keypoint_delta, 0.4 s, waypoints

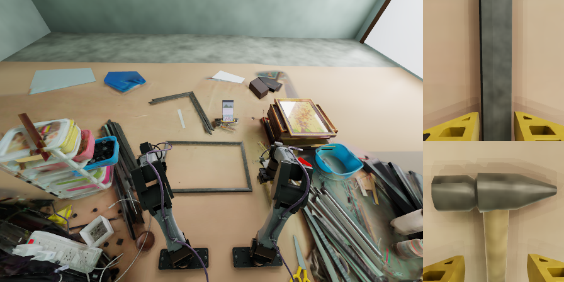R 315 813 410, 0 99 -12, 99 1 10, 40. L -265 834 484, 0 94 34, 100 0 0, 20. Camera 850, 2 76 65, 100 -3 0

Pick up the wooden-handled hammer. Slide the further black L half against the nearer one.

R501520500495500502504501502 L506500500478500499518500498
